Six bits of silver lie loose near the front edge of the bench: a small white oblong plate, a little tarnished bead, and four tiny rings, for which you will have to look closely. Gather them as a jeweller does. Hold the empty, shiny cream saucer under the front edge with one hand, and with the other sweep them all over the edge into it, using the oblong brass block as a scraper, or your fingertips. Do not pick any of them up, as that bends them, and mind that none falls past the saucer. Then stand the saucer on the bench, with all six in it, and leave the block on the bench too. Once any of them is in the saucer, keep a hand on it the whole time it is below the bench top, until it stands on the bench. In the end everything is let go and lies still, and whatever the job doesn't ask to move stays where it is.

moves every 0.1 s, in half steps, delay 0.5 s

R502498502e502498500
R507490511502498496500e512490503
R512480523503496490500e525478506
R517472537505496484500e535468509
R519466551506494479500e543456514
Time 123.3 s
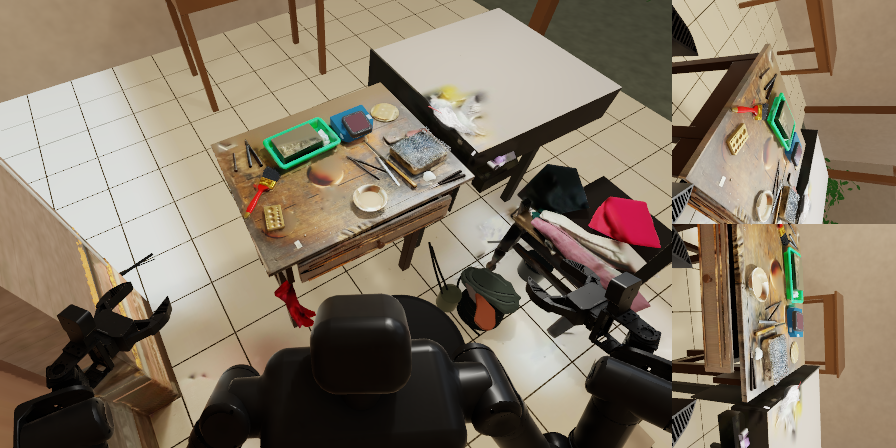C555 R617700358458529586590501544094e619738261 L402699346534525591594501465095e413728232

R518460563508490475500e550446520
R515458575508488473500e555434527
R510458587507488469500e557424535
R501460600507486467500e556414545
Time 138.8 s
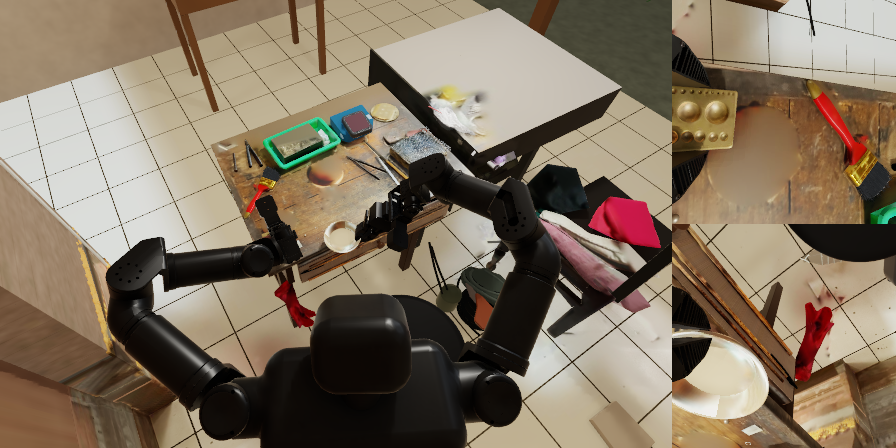C555 R518749406447585501415447501006e597663353 L455750405472580553589500546054e401677332

R500512478500494500495 L502516502
R500516480 L508512503e517482512
R500518482 L512510505e524474516
R501522484 L517506509
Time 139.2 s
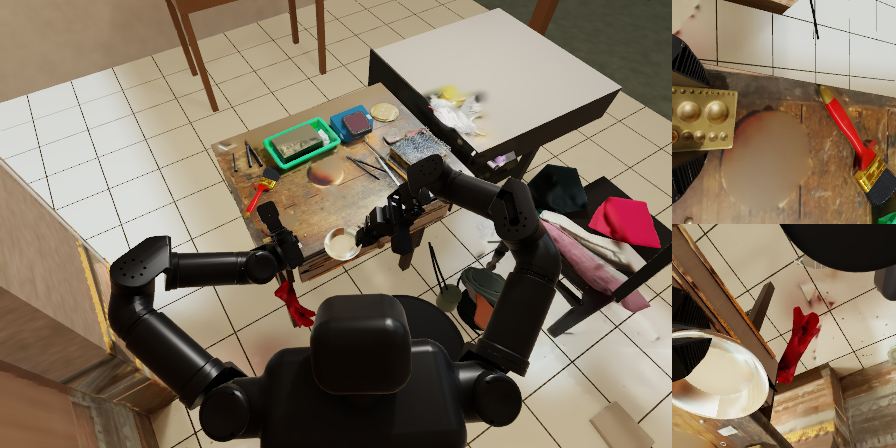C555 R518749402447585497415447494006e597664353 L455752403471580553588500548054e403676333

R503524486 L519506510
R503528490 L523506512
R503528492 L525506512e532482521
R501530494 L523506512e534478519
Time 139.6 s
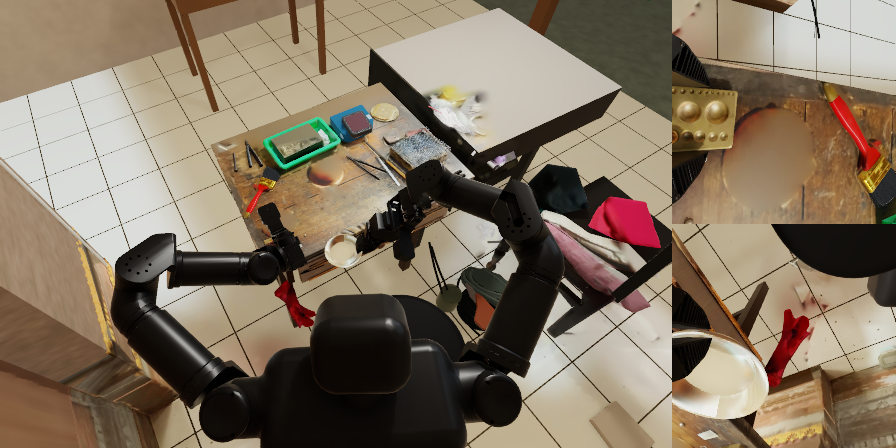C555 R518752398447585496415447492006e599664353 L457753404472580553588499548054e405674334

R502530496 L521506510
R502530498 L519506510
R500528498 L523506510
R496524502 L523506510e532486515
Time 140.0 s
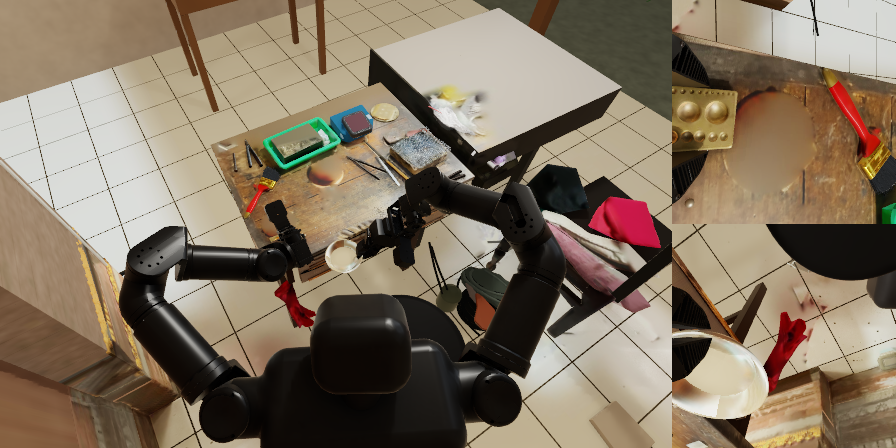C555 R518756396447585496415447492006e600665353 L461753407472580553588499548054e410672338

R495520507 L523506512e534484515
R495512511 L521506512
R493506511 L521506512
R489502513 L523506510
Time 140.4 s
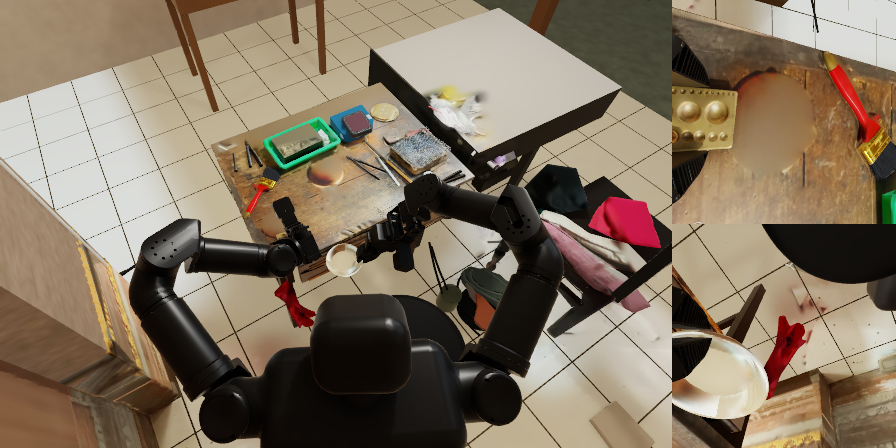C555 R519762396447585496415447492006e599668354 L466753409471580553588499548054e416669341

R488500517 L523506510
R493500509 L525506512
R496500502 L527506512
L527506512
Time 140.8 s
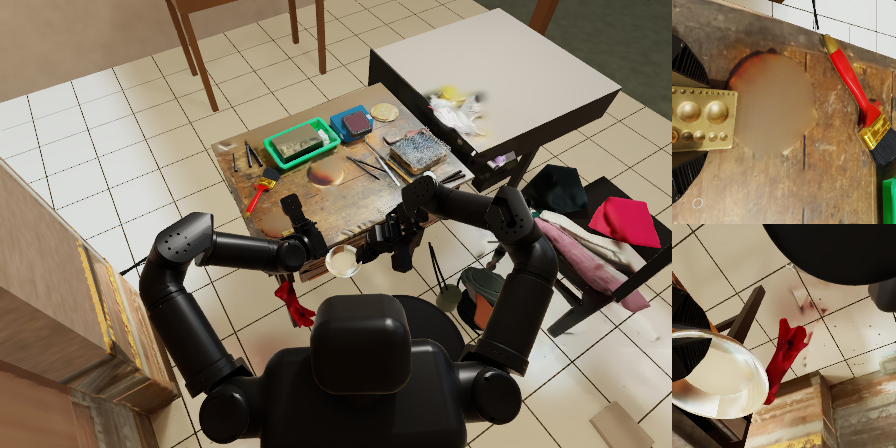C555 R518764397448585495415448492006e597670355 L470753412471580553588499548054e421668344

R496500498 L525506512
R496500498 L525506514
R496500498 L519506510
R496500498 L515506507
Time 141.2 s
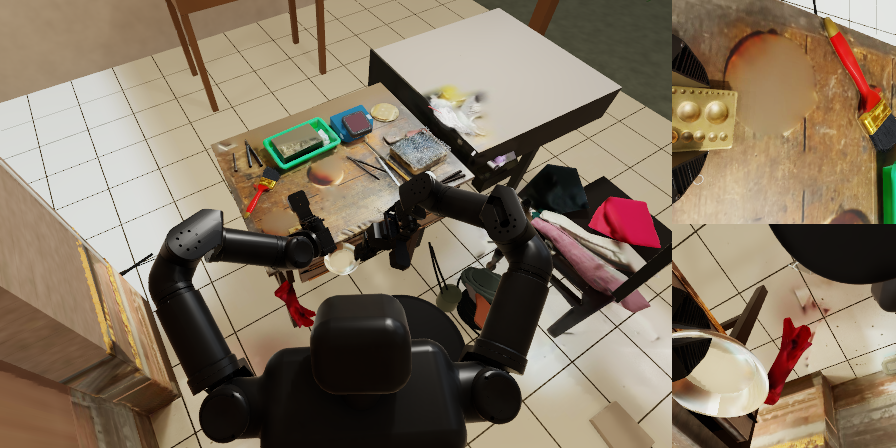C555 R517764400448585496415448492006e596670356 L475753415471580553588499548054e426668347

R496500498 L514506505
L510502503
L504500500
L496492500
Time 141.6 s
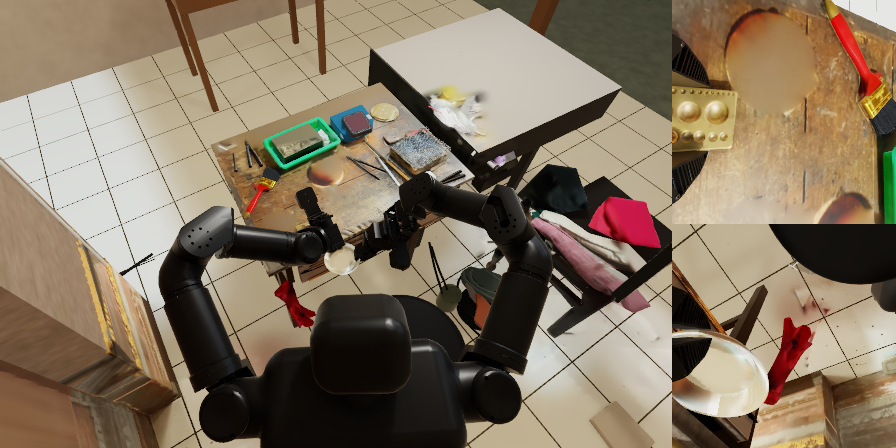C555 R517764400448585496415448492006e596670356 L480753417471580553588499548054e430669349

L494482501
L493478507
L493480511
L491488517
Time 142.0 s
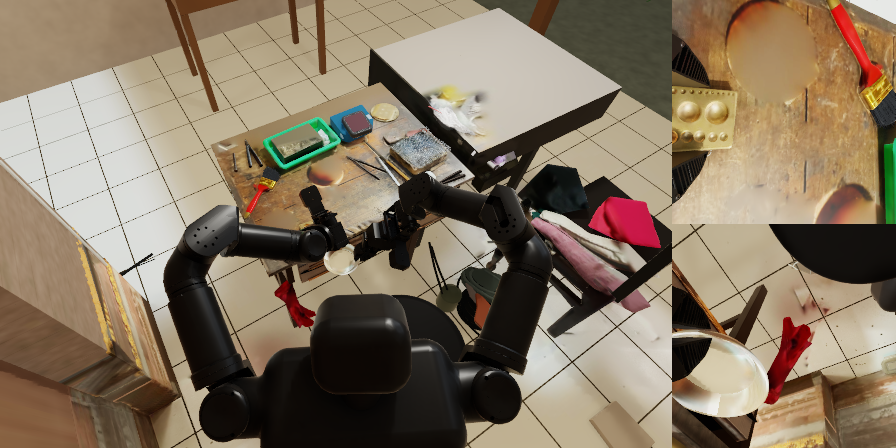C555 R517764399448585495415447492006e595670356 L482753418471580553588500548054e432669349

L492492525
L492496527
L495496529
L498500526
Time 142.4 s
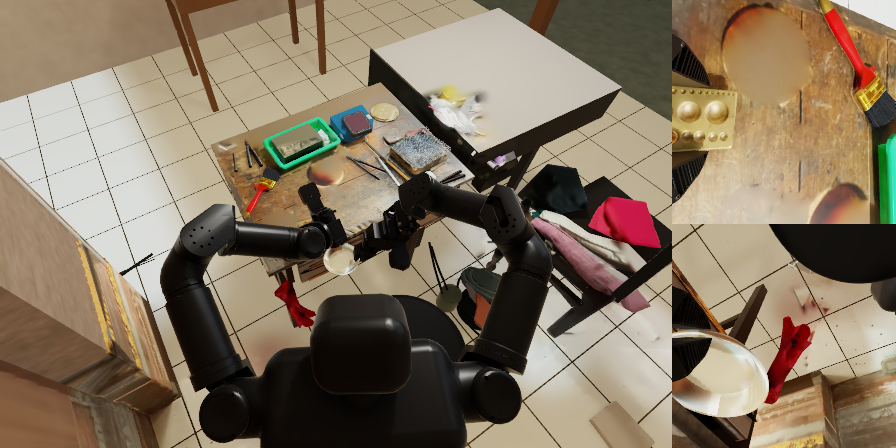C555 R517764399448585495415447492006e595670356 L481750419471580553588500548054e431668349

L500502526
L502506526e505520508
L505506530e507524509
L505508530
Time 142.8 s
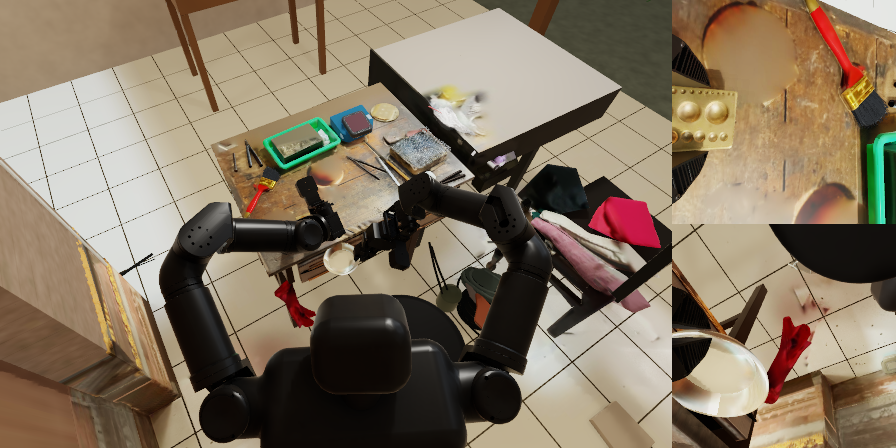C555 R517764399448585495415447492006e595670356 L479748423471580553588500548054e431668349

L505506530
L507504528
L504504524
L504506520
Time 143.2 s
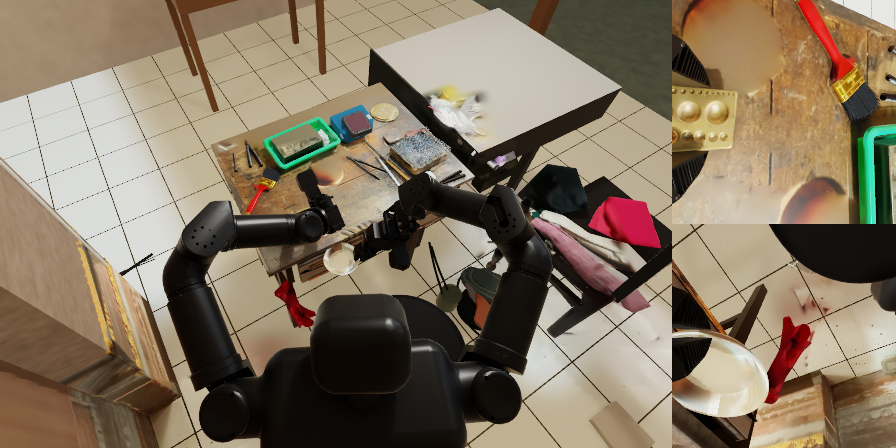C555 R517764399448585495415447492006e595670356 L479749430471580553588500548054e433670350

L504506518e505522506
L505506516e505524506
L503506516
L501506514
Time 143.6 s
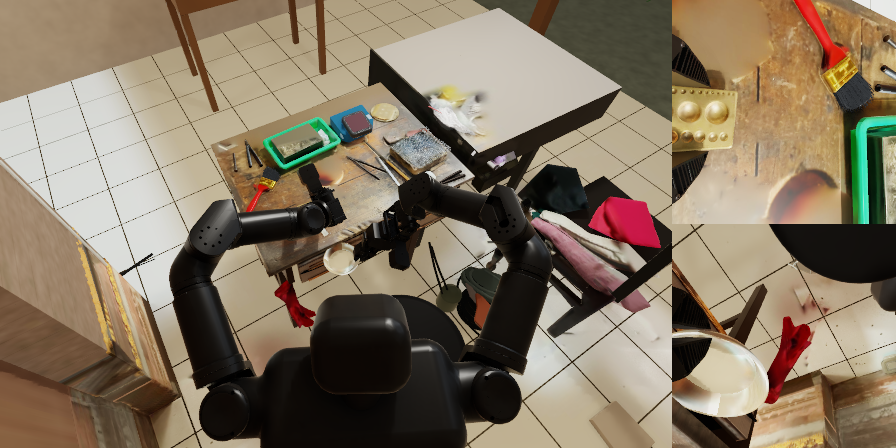C555 R517764399448585495415447492006e595670356 L480749434471580553588500548054e435672351

L503504514
L503504512
L503504508
L503508506
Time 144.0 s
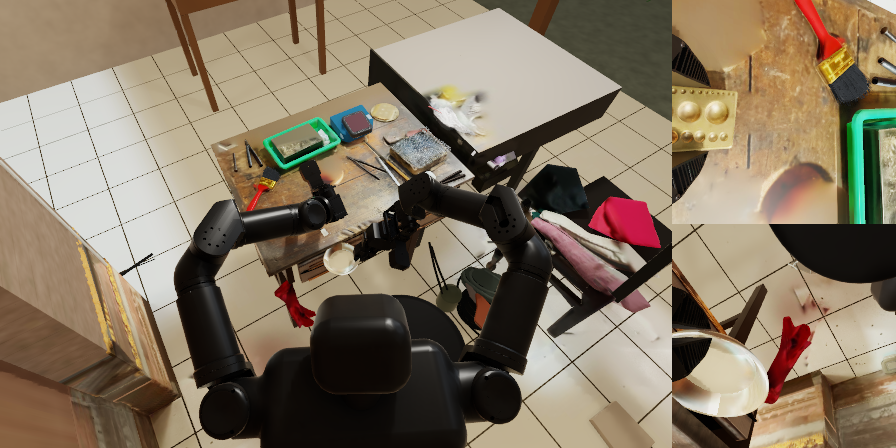C555 R517764399448585495415447492006e595670356 L481749437471580553588500548054e436674352

L502510504
L502510504e500518504
L502510504e500520504
L500510504
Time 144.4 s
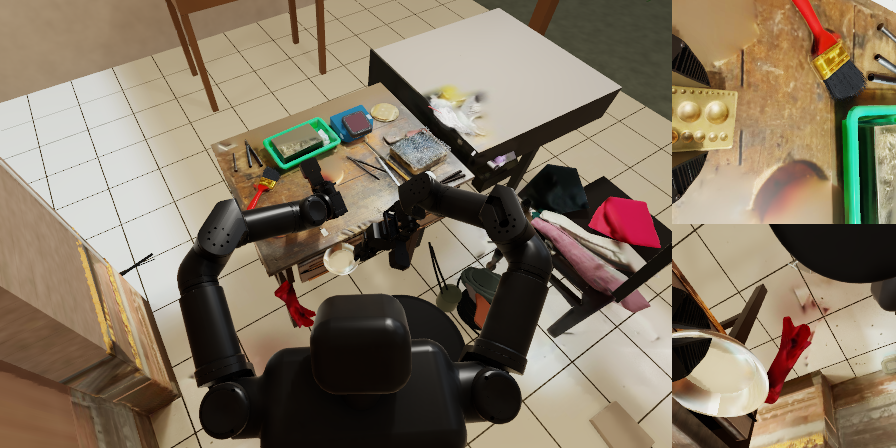C555 R517764399448585495415447492006e595670356 L481749440471580553588500548054e438675353

L498508504
L498506504
L500508502
L502510500
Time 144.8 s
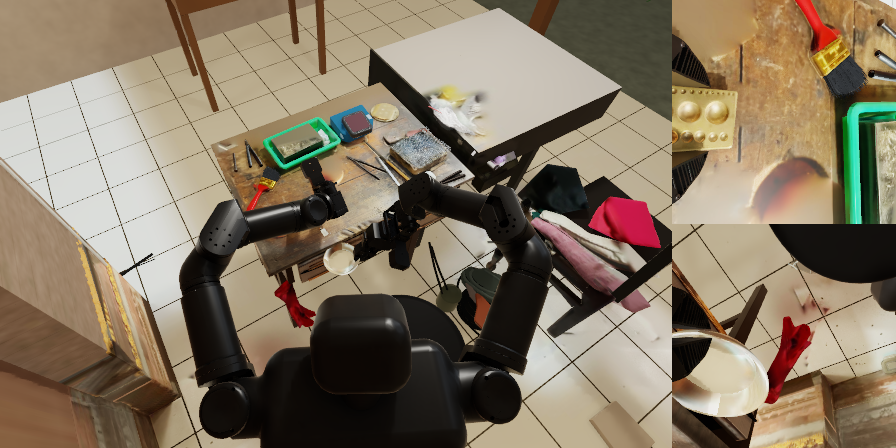C555 R517764399448585495415447492006e595670356 L482751441472580553588500548054e438677353

L502510500
L500510500
L500510502
L500512502
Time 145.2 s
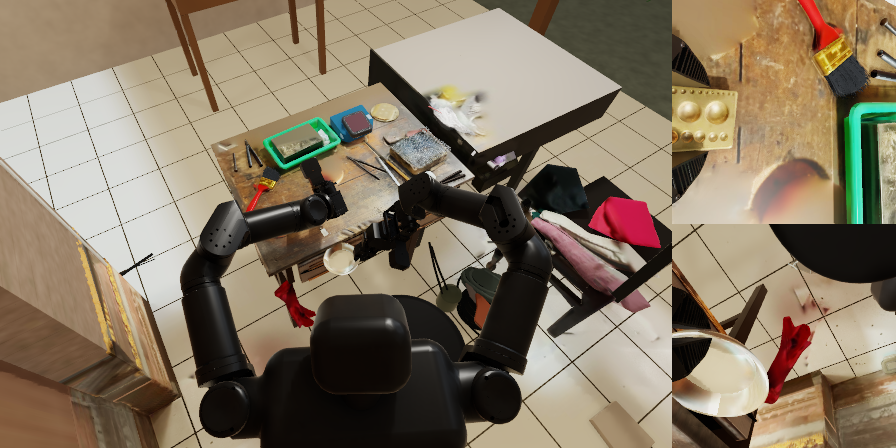C555 R517764399448585495415447492006e595670356 L481752441471580553588500548054e438678353

L500512500
L498510500
L498508500
L500506500
